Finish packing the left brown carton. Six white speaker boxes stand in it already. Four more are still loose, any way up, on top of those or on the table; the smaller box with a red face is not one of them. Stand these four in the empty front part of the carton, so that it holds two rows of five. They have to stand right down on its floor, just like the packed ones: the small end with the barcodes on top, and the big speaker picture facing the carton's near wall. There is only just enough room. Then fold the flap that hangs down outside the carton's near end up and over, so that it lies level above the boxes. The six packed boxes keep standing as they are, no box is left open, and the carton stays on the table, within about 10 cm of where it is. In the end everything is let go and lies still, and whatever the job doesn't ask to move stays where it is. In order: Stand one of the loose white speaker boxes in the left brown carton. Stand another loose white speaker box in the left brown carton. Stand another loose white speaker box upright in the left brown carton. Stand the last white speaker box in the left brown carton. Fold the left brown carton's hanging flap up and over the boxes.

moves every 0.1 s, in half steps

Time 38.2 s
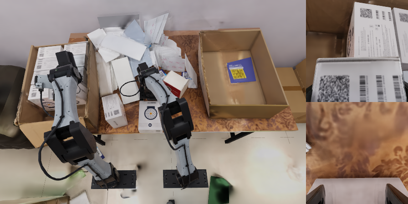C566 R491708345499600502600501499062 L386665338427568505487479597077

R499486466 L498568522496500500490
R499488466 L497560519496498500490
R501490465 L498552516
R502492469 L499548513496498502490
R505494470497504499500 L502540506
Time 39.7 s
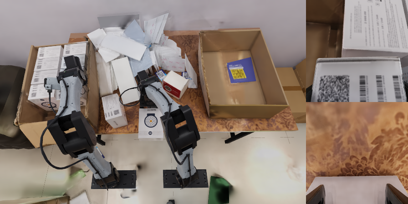C566 R492707335500600504600501499062 L386677343427568504487481597077

R502494484495504498500 L502518495494500500490
R503494486495502498500 L504516494
R504496488 L503512497
R503496492 L501504497
R501496497
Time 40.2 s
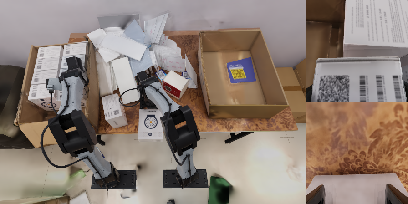C566 R492706333501600502600499498062 L386679342427568502487483598077

hold
hold
hold
hold
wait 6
R504470509501500502536 L502500499500500500514
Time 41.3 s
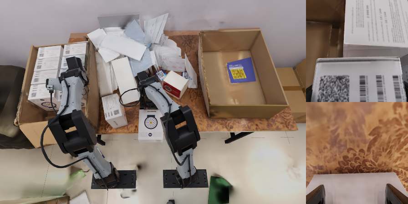C566 R493706332501600501600499498070 L386679342427568502487483598077

R506442515501500502536 L502500499500500500508
R520422511504502509519 L518476497502500499507
R536418503507502517500 L539454495506500498500
R558438478508506525500 L556442494501512493500
R565458464509506533500 L567438490497524488500
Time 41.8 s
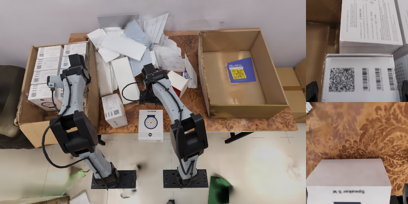C566 R498691331493600504600508495097 L390674344425566505489480597086

R560484451509504537500 L570446482489536483500
R548494459513504542500 L569456483485544478500
R536502466516502545500 L572470485480552473500
R530504468517502547500 L576482486478558472500
R524510469518500549500 L577486483477560471513
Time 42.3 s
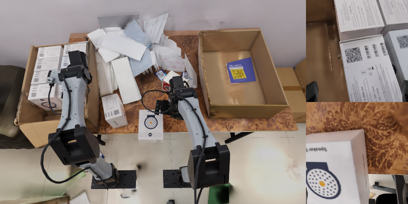C566 R511690317470595508594531487097 L400663341433572516510487599088

R521514467520500548500 L580488480478562472513
R516518465521498550500 L581490477478562472508
R511520465521498550500 L583492475478564472500
R509522468522498549500 L584492474478564472500
R507522469522498549500 L585492471480564473500
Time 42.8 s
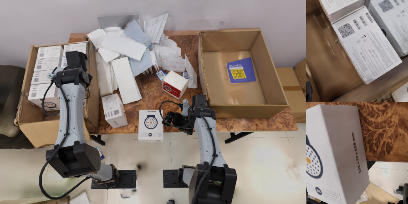C566 R518695305446583515581556483097 L411658337448581527540495592098

R503522471524500548500 L587490469480566473500
R504520472526500548500 L588488466483566475500
R502520473528502547500 L587486464485566474500
R503518477528504547500 L589484463486566476500
R502520478526506548500 L590484461487566475500
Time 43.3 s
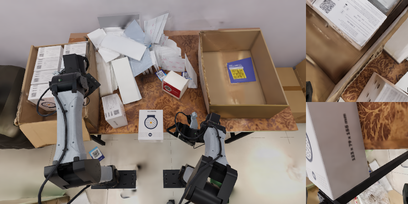C566 R521701297427564524562577482097 L422655331466588533567498574098

R502520478525506546500 L590480461489568474500
R497510486525504533500 L572484470493552479500
R495506487523504529500 L568484472496548480500
R495502489522506528500 L565486475496544480500
R498508486517508530500 L565486475496544480500
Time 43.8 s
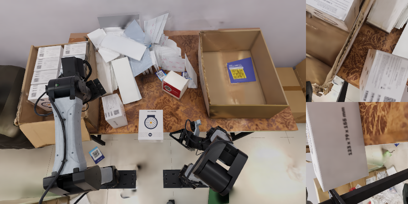C566 R522705293418547532545588486097 L431653325481592534584497555098

R495504487514506524500 L554484480499536481500
R494500490513506521500 L553486480499532483500
R494498492512506519500 L549486482499530483500
R494498490508506520500 L547486483502528484500
R493500488508506518500 L545484484502526484500
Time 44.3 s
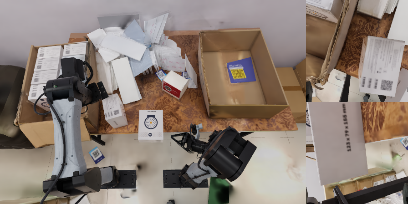C566 R523706291414538535537592490097 L435652323489594532590496544098

R492498490508506518500 L545484484502524484500
R494498490506508519500 L545486484502524484500
R492498490503508518500 L544486486502524484500
R492494492503508514500 L538488488503520486500
R491492495503506512500 L534488493505516487500
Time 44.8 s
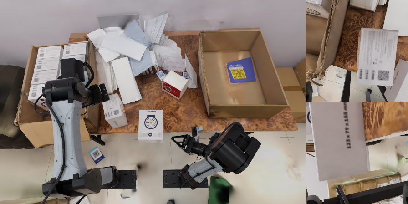C566 R523707290413532537532594493097 L437651321493595532593495537098

R492492497500506511500 L530490494505514487500
R492492497498506512500 L530490494505512487500
R494494496498506512500 L528492495505510487500
R494494496498506510500 L528492495504510488500
R497496497498504505500 L524494496504508488500
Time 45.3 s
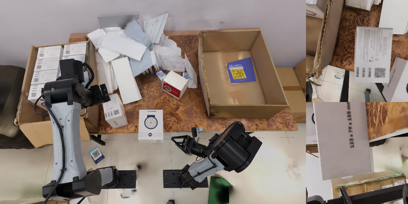C566 R522707289413529539528596492097 L439650320496594533594492534098

R497496499 L519498499501506491500
L511500500500504494500
L506500500
L503500501
hold
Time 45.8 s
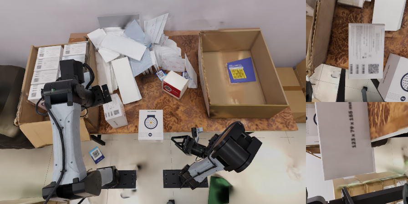C566 R522706289413528540527596492097 L441650320501594534594488532098

hold
hold
hold
hold
hold
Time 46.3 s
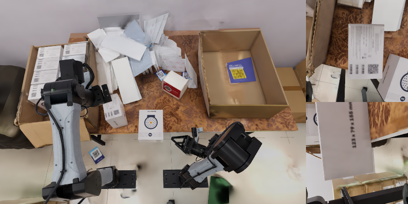C566 R522706290413528540528596492097 L441649320501594534594488531098

hold
L496502502
R480508519502502504500 L501520513492500501500
R461516538504504505500 L507536521482500503500
R444516538507496506500 L509556533473502503500
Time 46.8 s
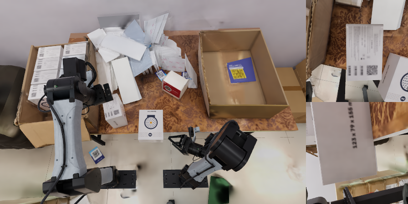C566 R517707290411527537526596490097 L443652322501595530595489530098

R446510537508492503500 L508566536468500502500
R461506536510492502500 L504568535468500500500
R467502531509490501500 L505564533468498502500
R471500529509490501500 L505564539470500501500
R468498528509486501500 L506564545473500503500
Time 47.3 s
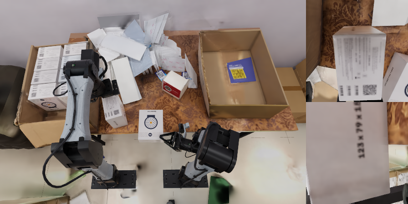C566 R507709292408527528527596494097 L445665332502599511596495529098

R468496526509486501500 L500570537479498502500
R468496528510486502500 L497570525484498502500
R478494526510492502500 L496550510490496502500
R477494523510490502500 L496544506
R471492519510488502500 L494542502499496503500
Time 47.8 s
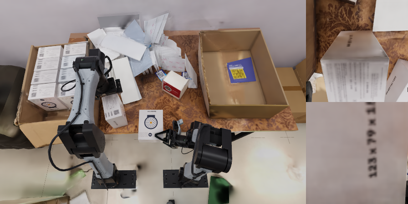C566 R502709294406528519527596495097 L445675337502600504596497529098

R475484513508490503500 L495548498
R485478511506494504500 L495544498499498503500
R493476509504500505500 L496530500
R494480507 L496518500
R494480507506498504500 L496514495501498502500
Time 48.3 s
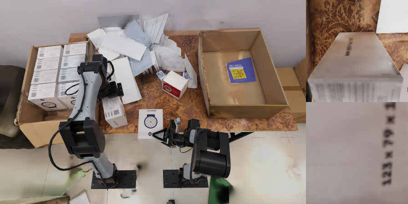C566 R499707294405528516527596495098 L445682337502600502596498529098

R492480508508498503500 L497512493
R493478509510498504500 L495514489498498501500
R494478511512498504500 L497516486
R495480513512498504500 L497512488496498502500
R496484510510498504500 L496506491
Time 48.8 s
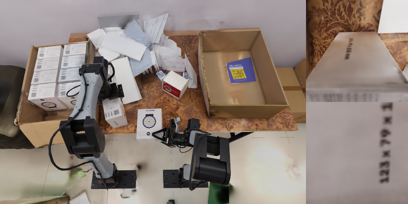C566 R499705294405528517528596495098 L445685336502600501596498529098

R496488510510498504500 L497502493
R496490510510498504500 L496502491
R496490510510498504500 L496502491
R496490510510498504500 L496502491
R496490510510498504500 L497502493
